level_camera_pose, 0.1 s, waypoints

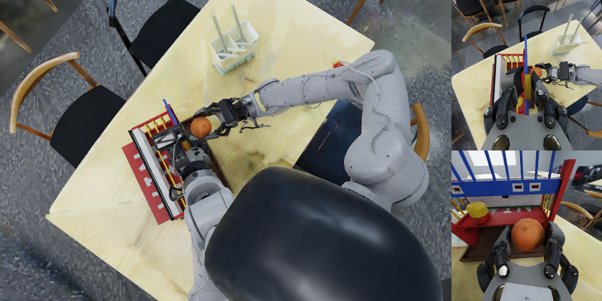R -79 1040 243, -92 2 -39, -39 0 92, 68. L -104 841 171, -34 58 74, 90 -5 44, 14. Camera 1179, 0 99 16, 100 0 0
R480760311408502461461500592068 L474710293466558574590495544014

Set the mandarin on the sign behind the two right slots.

R479760310408502461461500592063 L474710293466558574589495545005
